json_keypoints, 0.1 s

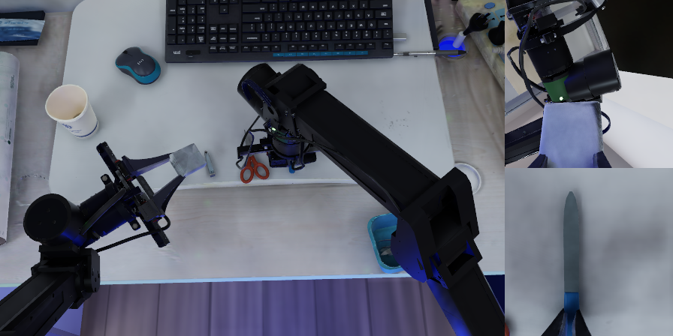R 390 -4 12, 7 1 -100, 10 -100 0, 7. L 322 159 166, 53 -85 6, 79 51 33, 29. Camera 2 1 864, 41 7 -91, -1 -100 -8
{"right": {"points": [381.8, -5.2, 132.1, 388.8, 9.1, 12.4, 391.5, -17.8, 12.4]}, "left": {"points": [258.8, 260.5, 158.8, 341.3, 171.3, 173.7, 303.0, 146.4, 157.6]}}

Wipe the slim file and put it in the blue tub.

{"right": {"points": [374.6, -12.5, 154.3, 387.3, 2.7, 35.5, 392.2, -16.6, 35.2]}, "left": {"points": [258.9, 260.6, 158.7, 329.9, 163.9, 168.8, 314.1, 153.7, 162.2]}}
